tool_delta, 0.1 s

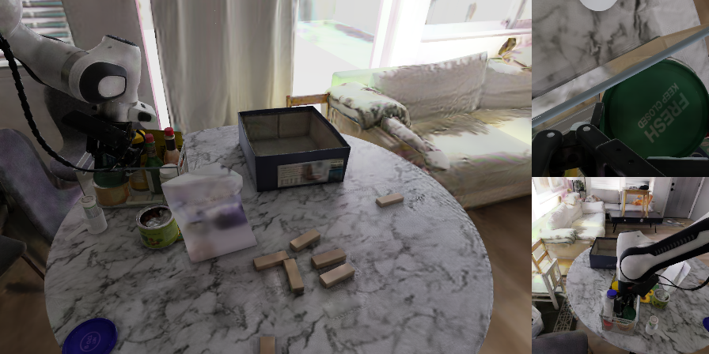R -398 496 721, -27 96 -12, -91 -20 37, 82. Camera 571, 0 57 82, 100 -1 0

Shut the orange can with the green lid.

R503501499500501500460
